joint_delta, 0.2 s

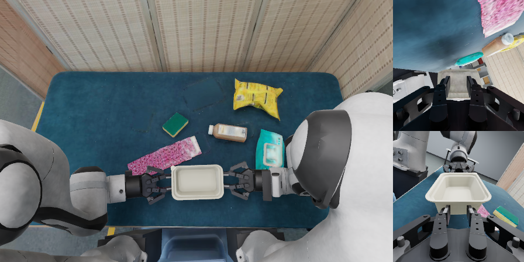R joints 11 19 -32 -164 76 95 110, 244 -126 96, 9 96 -25, 93 0 36, 30. L joints -4 11 11 -170 -91 105 -22, 243 64 96, 12 -95 -29, 93 1 37, 30. Camera 125 -34 867, 38 0 -93, -4 -100 -1

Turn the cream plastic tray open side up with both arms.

R525498513497518544585500 L477491483502482547403499
